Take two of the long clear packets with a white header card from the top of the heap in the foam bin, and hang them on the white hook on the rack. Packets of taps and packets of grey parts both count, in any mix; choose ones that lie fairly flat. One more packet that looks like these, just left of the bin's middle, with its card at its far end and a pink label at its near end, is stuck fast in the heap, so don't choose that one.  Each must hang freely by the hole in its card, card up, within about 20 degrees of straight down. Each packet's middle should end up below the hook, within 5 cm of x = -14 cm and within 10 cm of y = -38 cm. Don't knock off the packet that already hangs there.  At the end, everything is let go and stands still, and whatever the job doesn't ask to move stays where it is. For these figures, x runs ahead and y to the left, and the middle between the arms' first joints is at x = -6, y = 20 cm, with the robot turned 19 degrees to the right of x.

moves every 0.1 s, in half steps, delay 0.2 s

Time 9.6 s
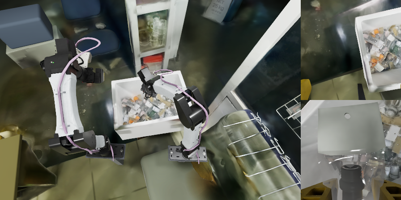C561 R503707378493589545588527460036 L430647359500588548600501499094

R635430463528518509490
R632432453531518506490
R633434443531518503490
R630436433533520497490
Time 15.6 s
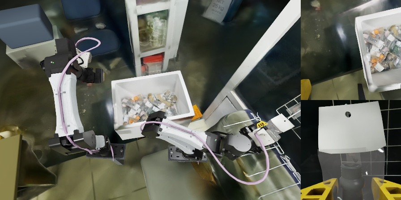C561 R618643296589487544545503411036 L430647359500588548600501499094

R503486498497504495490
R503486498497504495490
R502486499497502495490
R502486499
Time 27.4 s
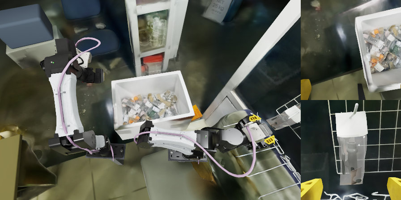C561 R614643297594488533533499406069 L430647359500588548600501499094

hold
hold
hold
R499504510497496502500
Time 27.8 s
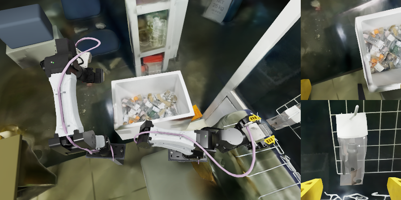C561 R614643297594488533533499406069 L430647359500588548600501499094

R496510521494492506500
R489524545484480512500
R481538568475470516500
R470556593461454524500
R462574608451446528500
R458586613443440530500
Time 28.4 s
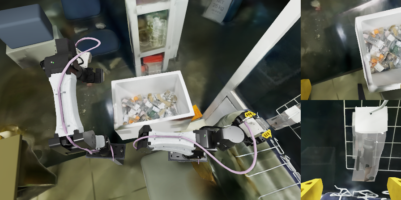C561 R611645304589494544544493411069 L430647359500588548600501499094

R453598612438438528500
R447598601436438520500
R439594596434436514500
R431588589435432507500
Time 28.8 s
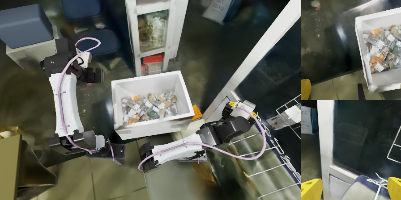C561 R604652322570515569571482432069 L430647359500588548600501499094

R426582588436428501500
R419578580440426495500
R413574577444424490500
R406570569446422487500
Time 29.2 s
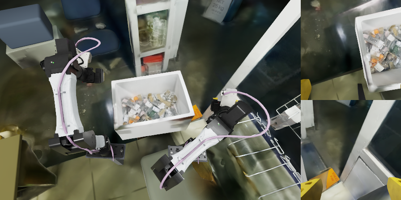C561 R593664339538543581592472472069 L430647359500588548600501499094

R403568564450420485500
R399566557453420483500
R393566551455418482500
R387564543458416482500
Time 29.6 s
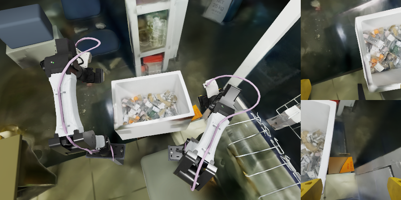C561 R577675353505565576592467522069 L430647359500588548600501499094

R385560540460414481500
R383562529461414480500
R380562519462414482500
R374564509464414481500
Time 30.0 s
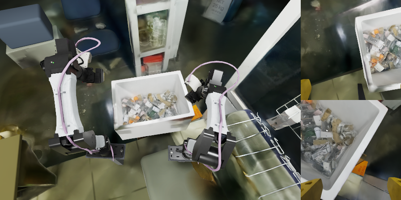C561 R559684364480580556569471566069 L430647359500588548600501499094

R370564502464412481500
R366564491461410480500
R367564483461410480500
R366566470461410480500
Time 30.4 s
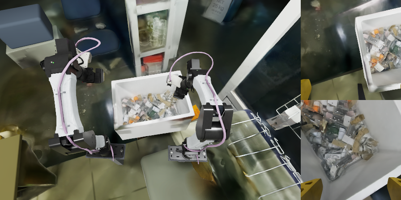C561 R535692371467590527522480595069 L430647359500588548600501499094

R366566458460408479500
R366566442458408478500
R369564434457408476500
R386576424457418476500
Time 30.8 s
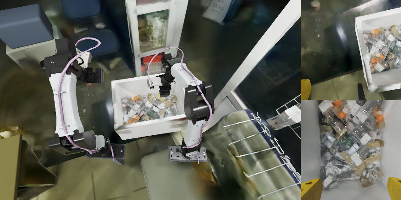C561 R510700374468595500474491596069 L430647359500588548600501499094

R405584421457426476500
R437608421458442475500
R458624430463456475500
R485646437466474476500
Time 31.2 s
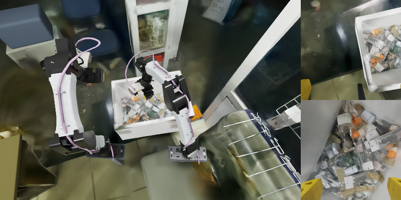C561 R486711370480595478436504577069 L430647359500588548600501499094

R497656449471486477500
R500664459475492480500
R496668465479496484500
R494652469483496487500
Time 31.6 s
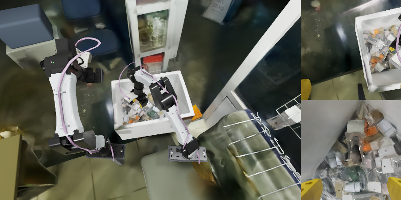C561 R480732364491593465427518566069 L430647359500588548600501499094

R496634468483498487500
R498594469486500487500
R503566469487500489500
R510538465487500489500
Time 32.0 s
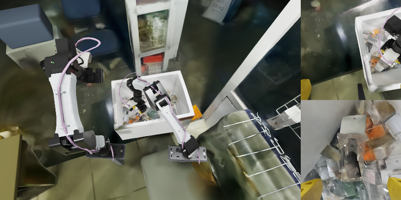C561 R479753363495592460427523564069 L430647359500588548600501499094

R512524464487500489500
R515520462486500487500
R516520459484500488500
R518520458484500488500
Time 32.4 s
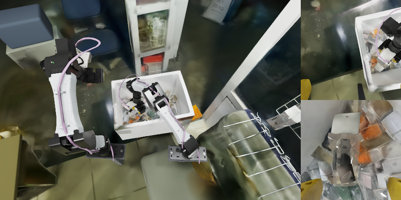C561 R477759364494592462427522564069 L430647359500588548600501499094

R518522458483500487500
R519520460484500488500
R516512468487500489500
R512502480492500493500
R508496491
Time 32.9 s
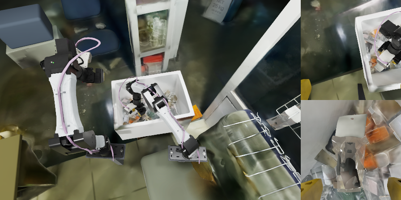C561 R478761361497591458427527563069 L430647359500588548600501499094

R504496495
hold
hold
hold
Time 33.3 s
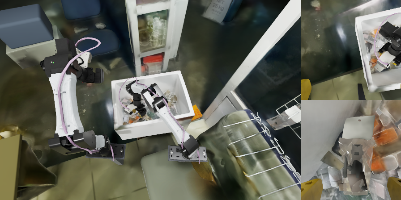C561 R479761359499590456428531562069 L430647359500588548600501499094

hold
R501512497
R502524495
R500548488502500503500
R498570488505502504500
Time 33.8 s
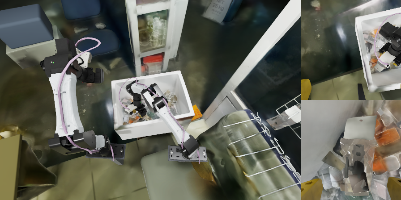C561 R480762358500589455428532562069 L430647359500588548600501499094

R496584484506502506500
R491586484506502506500
R486572487507500508500
R482558492507500508500
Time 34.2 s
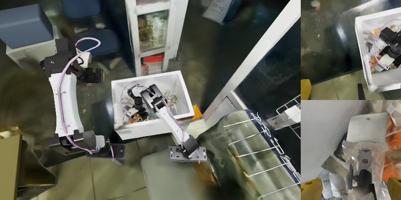C561 R482770354501589454429534562069 L430647359500588548600501499094

R482544496507500508500
R483536498505502509500
R487530498504502507500
R489526497503502505500
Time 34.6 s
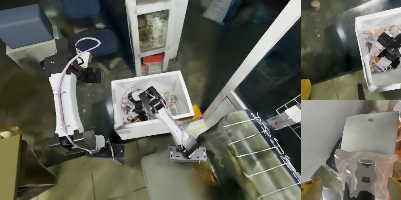C561 R481778352501589455429532562069 L430647359500588548600501499094

R488520500503502505500
R488514500503500505500
R491512500
R491510500
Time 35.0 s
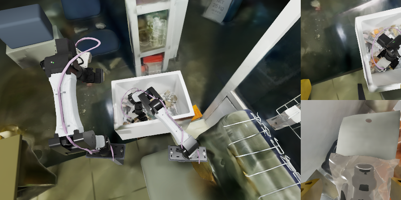C561 R481780351500590456429531563069 L430647359500588548600501499094

R491510500
R493508499
R495508498499502503460
R497504499499502503460
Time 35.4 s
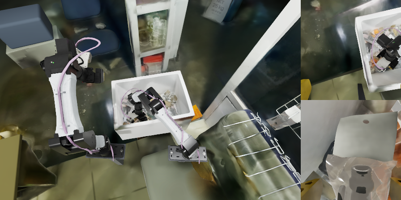C561 R480781351499590457428530563069 L430647359500588548600501499094

R500502500498500501460
R502500499500500500460
R502500499500500500460
R503500501500500500460
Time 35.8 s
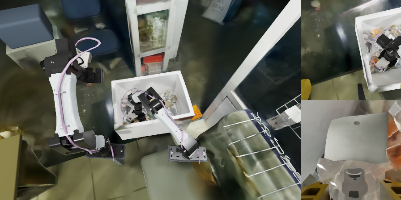C561 R480781351498590457428529564044 L430647359500588548600501499094

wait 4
R502492503
R503484505
R502462512
R502440520
R501404527
R503370537
R501334547
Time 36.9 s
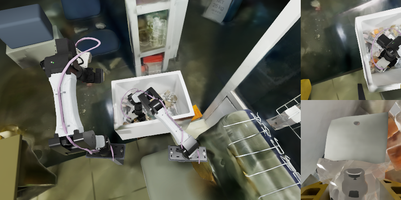C561 R480781351498590456428529563044 L430647359500588548600501499094

R501312550508498507490
R506300543511498507490
R512298530510498506490
R523302517507498505490
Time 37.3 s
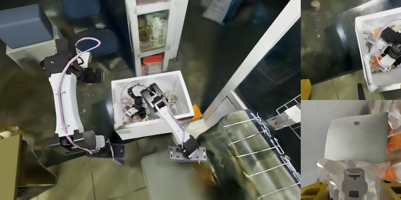C561 R481762356497590456429529564044 L430647359500588548600501499094

R529306511506498503490
R543318508506506503490
R553328509507512505490
R572348514514528508490
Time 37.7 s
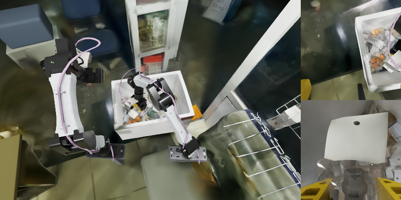C561 R481739359493591459427523565044 L430647359500588548600501499094

R588366514517542509490
R608392517521562513490
R612408531529578518490
R611422534535586522490
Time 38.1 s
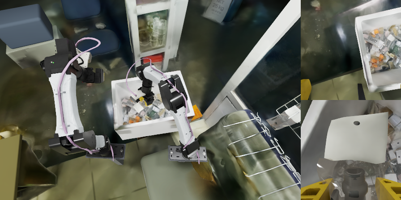C561 R494716360485592464438520576044 L430647359500588548600501499094

R605426539538588522490
R601426537541590523490
R600424535543592524490
R601424528543592524490
